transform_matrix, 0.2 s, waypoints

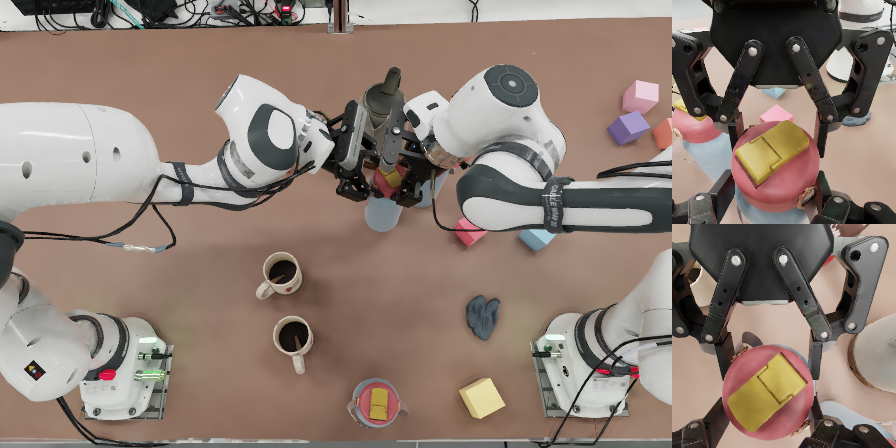R 298 -107 266, 8 30 -95, 98 -20 2, 66. L 305 -71 262, -12 -75 -65, -98 20 -4, 65. Camera -89 8 1036, 36 2 -93, -1 -100 -2
right matrix: 0.186 0.979 0.085 0.298 0.933 -0.203 0.296 -0.107 0.307 0.024 -0.951 0.266; gripper: 0.066
left matrix: -0.158 -0.980 -0.123 0.305 -0.634 0.196 -0.748 -0.071 0.757 -0.040 -0.652 0.262; gripper: 0.065

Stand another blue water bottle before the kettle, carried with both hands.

right matrix: 0.164 0.985 0.050 0.343 0.936 -0.172 0.307 -0.102 0.311 -0.003 -0.950 0.272; gripper: 0.026
left matrix: -0.115 -0.985 -0.129 0.345 -0.638 0.173 -0.750 -0.078 0.761 -0.004 -0.649 0.267; gripper: 0.026
